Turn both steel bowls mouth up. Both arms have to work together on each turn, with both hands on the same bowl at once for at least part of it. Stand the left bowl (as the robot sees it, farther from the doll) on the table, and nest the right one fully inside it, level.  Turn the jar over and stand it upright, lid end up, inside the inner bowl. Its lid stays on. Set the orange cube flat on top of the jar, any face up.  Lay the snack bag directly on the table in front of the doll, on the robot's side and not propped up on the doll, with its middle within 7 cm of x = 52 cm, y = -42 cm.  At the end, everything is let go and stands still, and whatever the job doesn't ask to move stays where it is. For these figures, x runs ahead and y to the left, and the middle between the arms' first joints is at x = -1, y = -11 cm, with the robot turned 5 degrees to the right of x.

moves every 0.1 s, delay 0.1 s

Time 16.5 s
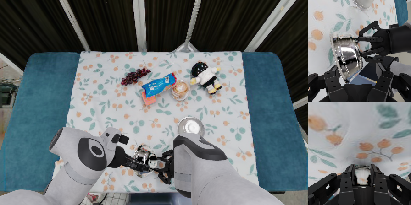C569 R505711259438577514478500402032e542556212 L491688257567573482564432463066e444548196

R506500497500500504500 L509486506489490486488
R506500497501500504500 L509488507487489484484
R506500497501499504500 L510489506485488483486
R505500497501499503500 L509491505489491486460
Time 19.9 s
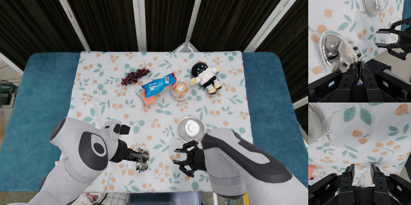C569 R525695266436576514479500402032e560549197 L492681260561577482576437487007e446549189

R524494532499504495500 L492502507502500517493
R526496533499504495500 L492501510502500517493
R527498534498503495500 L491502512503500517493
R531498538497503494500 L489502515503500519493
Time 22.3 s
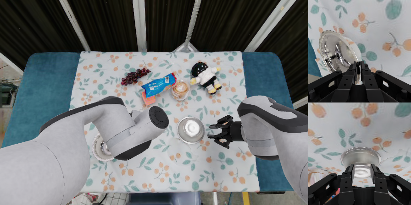C569 R563697291446583515473500404032e562555215 L467694274455588487589543483007e441553219

L506514514502500509493
L507512513502500507493
L505512514502500508493
L504512514502500508493
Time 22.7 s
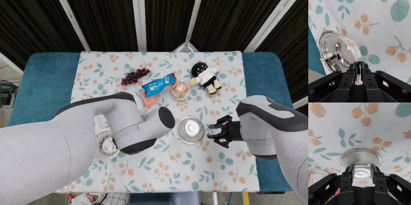C569 R563698291446583514474500403032e562555216 L466697275446583486584552484007e439558230

L504512514503500508493
L506511513503500505493
L507510512503501503493
L507508511503501502493
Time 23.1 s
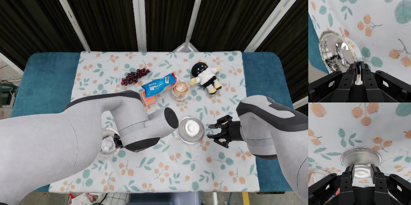C569 R563698292446583515473500404032e562555216 L465699276440579486580558484007e439560234

L507506511503501501493
L507505511
L507505511
L506505509
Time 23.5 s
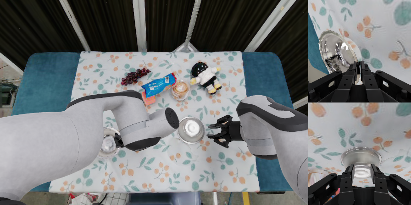C569 R563698292446583515473500404032e562555216 L465699277440579487580558484007e439561235

L505505505
L503503502
hold
hold
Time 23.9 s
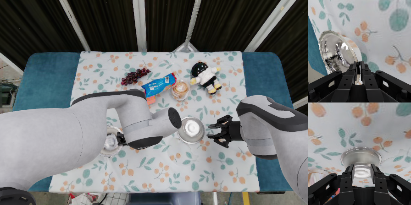C569 R563698292446583515473500404032e562555216 L467701279440579488579559485007e439563238

L499498500
L498498500
L498498500
L498498500
L498498500
L498498500
L499498500
L499498500
L499498500
L499498500
hold
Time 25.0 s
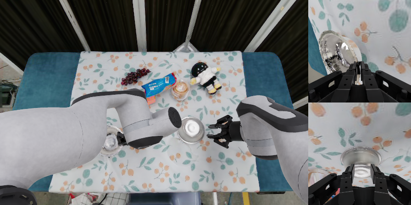C569 R563698291446583515473500404032e562555216 L467701279440579488579559485007e439563238

hold
L499500498
L499501498
L499501498
hold
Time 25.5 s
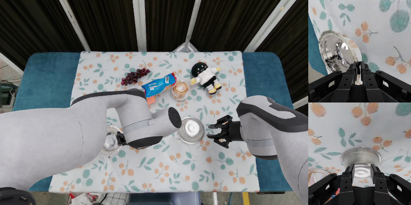C569 R563698292446583515473500404032e562555216 L467700279439579489579559485007e439563238

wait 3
L500508500499499499493
L499517500498498498493
L499521500498498498493
L502524500498499498493
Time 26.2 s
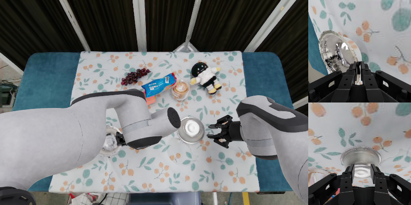C569 R563698292446583515473500404032e562555216 L466701279439578488579559485007e439563238

L505523501
L508520501
L509516502500500498518
L510512503501499498518
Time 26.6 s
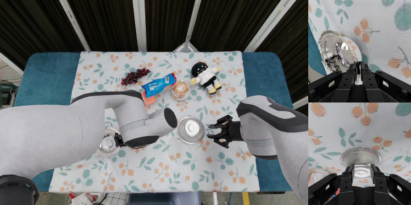C569 R563698292446583515473500404032e562555216 L464704278439578486579559484008e439565240

L510510504501499498517
L509510504501499498507
L509510504
L508509503
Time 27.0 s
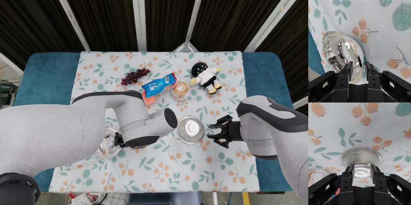C569 R563698292446583515473500404032e562555216 L464705278439578486579558483025e439565241

L506508501
L503505501
L501502501
hold
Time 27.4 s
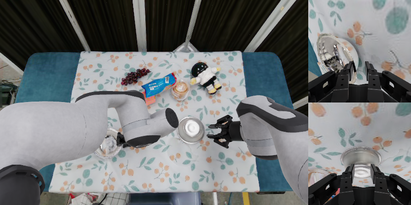C569 R563698292446583515473500404032e562555216 L467708279441579486580557484024e439567243

hold
L506489501
L512481502
L518470503
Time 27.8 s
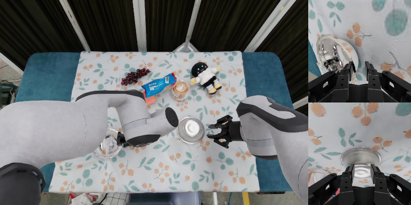C569 R563698292446583515473500404032e562555216 L467708280441580486581557485024e439567243

L520460502
L525453502498505499540
L529450502496510497540
L530461502494515495540
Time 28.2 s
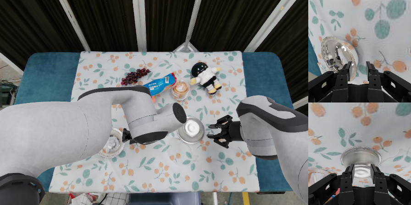C569 R563698292446583515473500404032e562555216 L475701282444582488582555484033e440565241

L528474501493519493540
L526486500492521492533
L527494500491522490524
L527498501491522489515
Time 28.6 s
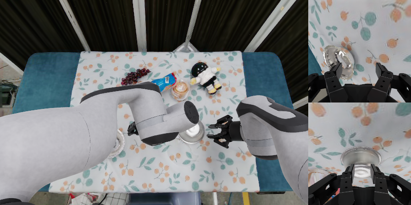C569 R563698292446583515473500404032e562555216 L485694285448585495581547467070e442562237

L528499502492523488506
L528499504492523488500
L528500504492523488500
L528501505493524488500
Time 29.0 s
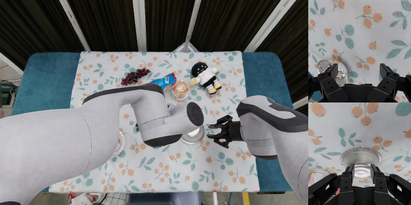C569 R563698292446583515473500404032e562555216 L495694287458591500577535446080e442562237

L529502505492524488500
L530503506492524487500
L531504506492524487500
L532505507492524487500
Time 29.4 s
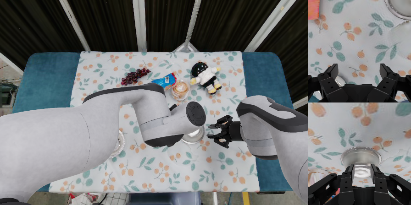C569 R563698292446583515473500404032e562555216 L504695288470595503566523429080e441563238

L532505506492524487500
L535508505492525487500
L535509503493523487500
L527508501494518490500
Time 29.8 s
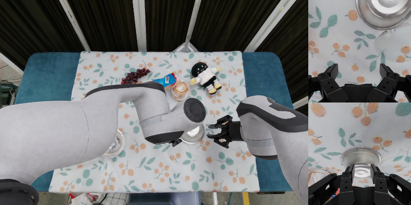C569 R563698292446583515473500404032e562555216 L513696291482598503550512414080e440566242

L524508500495515492500
L521506500495514493500
L520505500496513493500
L519504499497511494500
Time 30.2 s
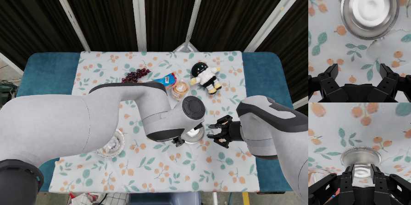C569 R563698292446583515473500404032e562555216 L520699291490599501539505408080e438570247

L516504499497509495500
L515503499497509496500
L514502499498508496500
L514502500498508496500
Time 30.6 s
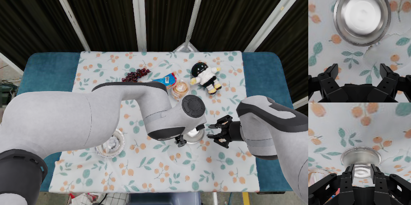C569 R563698292446583515473500404032e562555216 L523701291493600499533501406080e438573250

L513502500498508496500
L510501500499507497500
L507500500499505498500
L504499500499504499500
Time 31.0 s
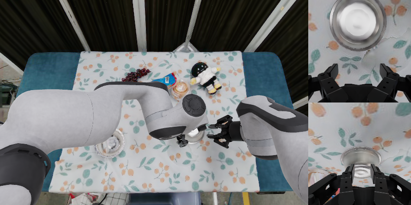C569 R563698292446583515473500404032e562555216 L526702291496600498528499404080e438575251

L503498500500504499500
L503498500500503499500
L503498500500503499500
L502498500
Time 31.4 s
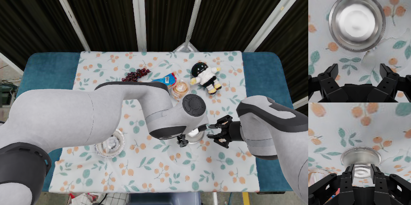C569 R563698292446583515473500404032e562555216 L527702291497600498527499404080e438575252

L502498500
L501498499
hold
hold
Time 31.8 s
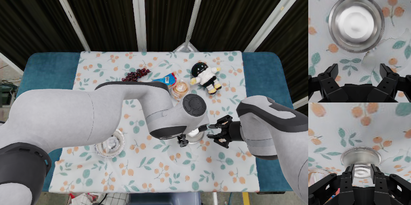C569 R563698292446583515473500404032e562555216 L527702291497600498525499403080e438575252

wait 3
R502512501 L501512501
R503522502 L502522502
R504527503 L503527502
R504530504 L503530502
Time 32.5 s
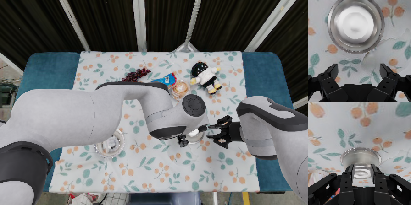C569 R563699291446583515473500404032e562556217 L527703291498600498524498403080e438576253

R504528506 L504527502
R503525507 L505523503
R502519508 L504517504
R502516508 L504513504
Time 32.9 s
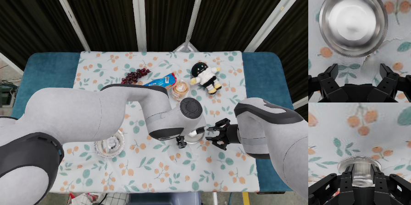C569 R563705290446583515473499404032e561558222 L527710290498600496523497403080e440580256

R502515508 L503512504
R502512507 L503509504
R502511506 L502509504
R502510506 L502508504
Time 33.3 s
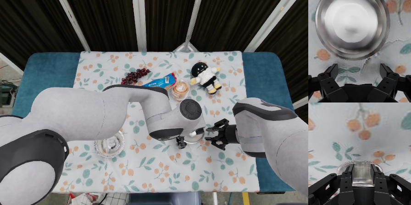C569 R563709291446583514473499404032e560560226 L528713290498600496523496403080e441582257

R502509507 L502508505
R501509507 L502508505
R501508507 L502508504
R501508506 L502507504
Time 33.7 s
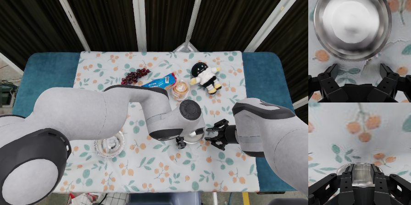C569 R563710291446583514473499404032e560561227 L528715290498600496523496403080e441582257

R501507506 L502506504
R502506506 L502505504
R502505506 L502505504
R502504506 L502505504
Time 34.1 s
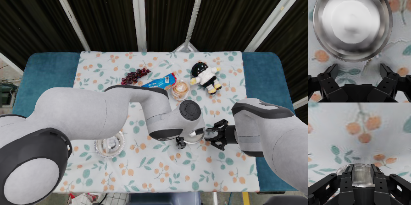C569 R563711291446583514473499404032e560562228 L528715290498600496524497403080e441583258

R501504505 L502505504
R500503504 L502504504
R500502502 L502503503
L502502502
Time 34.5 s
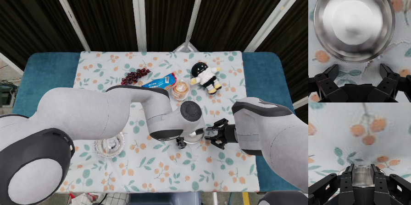C569 R564712292446583515473500404032e560562229 L528716291497600497524498403080e442583258

L501501502
R499498500 L501501501
R499498499 L501501501
R499498499 L501501501
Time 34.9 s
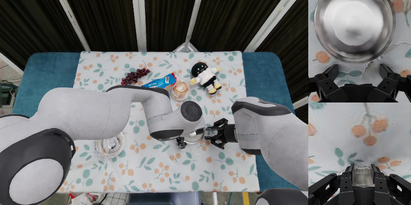C569 R564712292446583515473500404032e560563230 L528716291497600497525498403080e443583258

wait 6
R497499500 L502503501
R493499501 L503504500
R491499502 L503504500
R489499502 L504503500
R490499502 L504503498
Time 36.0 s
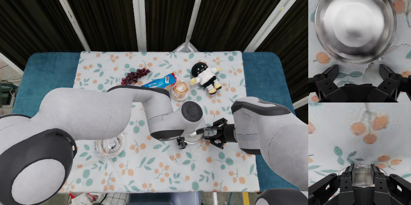C569 R563712293446583515473500404032e559563230 L528717291497600498525499403080e443583258

R491499502 L505502497
R492499502 L508502495
R494499502 L511502493
R495497502 L511498492
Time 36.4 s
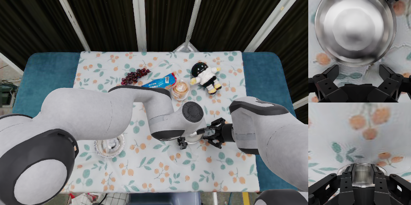C569 R561712293445582515474500404032e559563230 L529717292497600499525499403080e444583258

R496495501 L512495491
R497495501 L512490491
R497495500 L512485491
R497496499 L512481490498500498500
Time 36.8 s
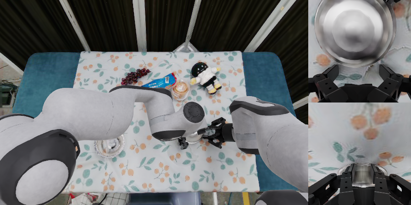C569 R561712293445582516473501404032e559563229 L530716292497600499526500403080e444583258

R497497499 L512477489497499497500
R500500500500500500500 L500500500500500500500
L500500500
L498501499
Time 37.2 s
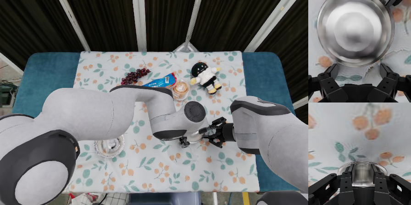C569 R562711294446582516473501404032e559563229 L531715292498600499526500404080e445583258

L498500498
L498500498
L498500498
R499501500 L497500498498501501500
R499502500498499499500 L496501497497502501500
R499502500 L496502497497502501500
R499502500 L496503496497502501500
R499502500 L496503496497502501500
R499502500 L496504496497502501500
R498502501 L497504496497502501500
R497502501 L497504496497502501500
